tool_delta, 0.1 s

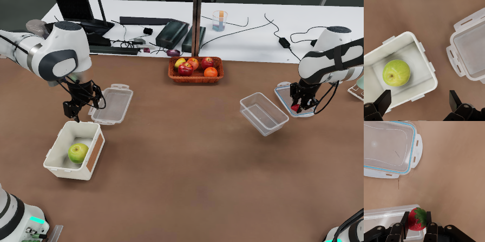R 485 735 669, -1 100 -3, 42 -3 -91, 30. L -368 679 586, -13 99 -6, 54 13 83, 88. Camera 863, 0 78 63, 100 0 0

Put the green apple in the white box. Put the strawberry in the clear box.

R472464488500499497471 L500551488502503524500
